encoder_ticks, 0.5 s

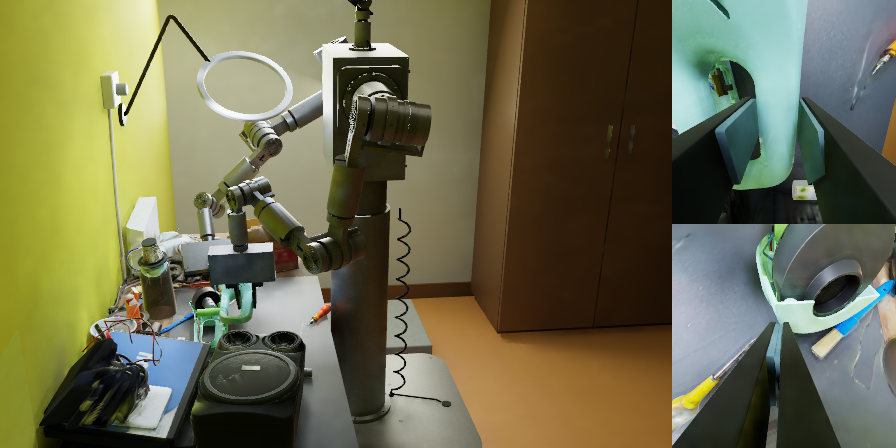R joints 154 -104 -115 17 74 62 -123, 402 -6 42, -13 68 -72, 98 18 0, 0. L joints -98 -100 142 -100 -8 108 38, 313 164 100, -6 -13 -99, -100 6 5, 29. Torso joints 80. Base. Camera 254 1771 883, -9 -93 -34, -100 10 0
3795,862,739,2247,2888,2758,652,0,930,914,3662,914,1956,3279,2480,29,80,0,0,2048

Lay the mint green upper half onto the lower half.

3795,862,739,2247,2888,2758,653,0,796,941,3562,1086,1821,3190,2517,15,80,0,0,2048
